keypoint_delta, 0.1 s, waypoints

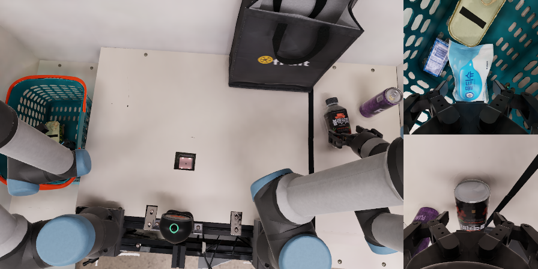R 468 959 229, -8 83 55, -99 0 -14, 85. L -505 1101 154, 7 99 -8, 79 0 61, 85. Camera 1019, 0 98 22, 100 0 0

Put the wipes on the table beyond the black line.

R500459484506499502497500502 L501532499503500503496500498
